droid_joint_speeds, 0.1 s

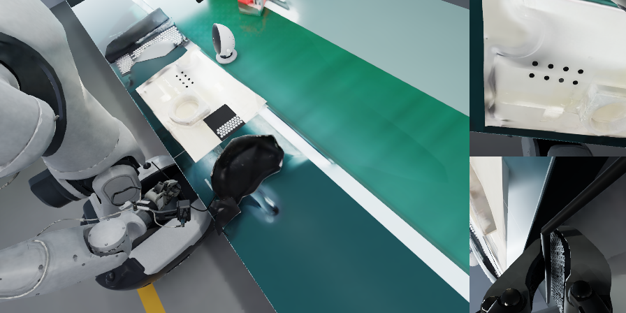R joints -161 -78 102 -116 4 -22 26, 77 -224 14, 72 43 -54, -50 -22 -84, 3. L joints -9 -50 3 -73 -12 47 -77, 515 242 219, 5 -5 -100, 26 -96 6, 121. Camera 187 -578 625, 14 43 -89, 78 -60 -16

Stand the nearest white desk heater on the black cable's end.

[-0.22, 0.21, 0.17, -0.40, 0.84, 0.63, 0.37, 1.00, -0.05, -0.07, 0.11, 0.01, -0.55, 0.74, 0.57, 0.00]
